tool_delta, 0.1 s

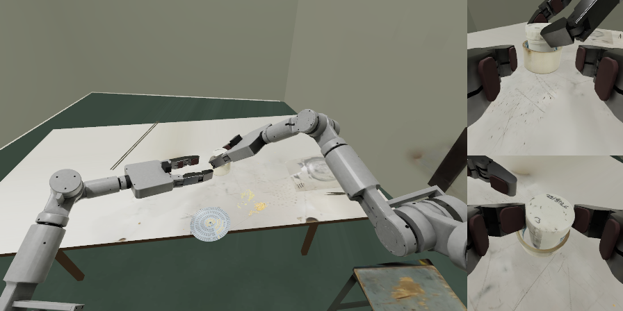R -70 589 750, -60 64 48, 60 -4 80, 46. L -129 596 688, 79 25 56, 58 0 -82, 102. Base. Camera 660, 0 62 79, 100 1 0

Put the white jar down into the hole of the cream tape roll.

R500500500500500500485 L501509472499499500501 B500500502
